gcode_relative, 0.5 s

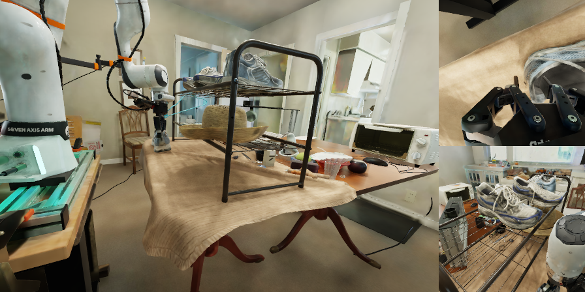R 357 255 89, -4 -23 -97, 42 88 -22, 42. Camera 206 -653 262, 46 86 -23, 89 -46 6

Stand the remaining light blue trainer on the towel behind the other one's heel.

G91 G1 X0.2 Y-0.1 Z-0.4 A0.0 B0.0 C0.0 S41.8
